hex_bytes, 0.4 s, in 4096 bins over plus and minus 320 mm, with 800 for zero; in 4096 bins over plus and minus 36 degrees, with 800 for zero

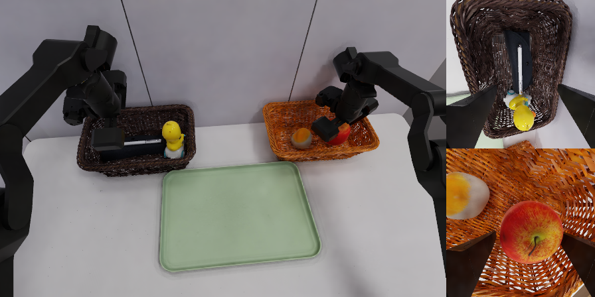R 327 601 505, 8 99 9, 83 -12 55, 86. L -249 501 448, -1 96 28, -9 -28 96, 85. Camera 667, 0 80 59, 100 0 0

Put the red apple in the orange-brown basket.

80080678E7E4836802000800800800800800800000
